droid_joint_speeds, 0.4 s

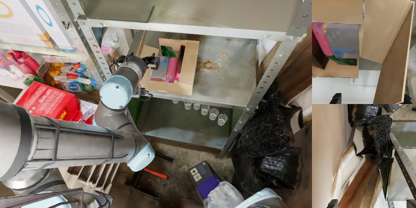R joints 44 -126 110 -94 -71 -41, 375 -373 421, 47 0 -88, 1 100 0, 88. L joints 49 -76 142 -206 -53 334, 566 210 165, 86 6 -50, -7 100 0, 76. Camera 66 -5 744, 46 19 -87, 21 -97 -10

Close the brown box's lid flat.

[0.00, 0.00, 0.00, 0.00, 0.00, 0.00, 0.00, -0.32, 0.02, -0.14, 0.30, 0.24, -0.27, 0.13]
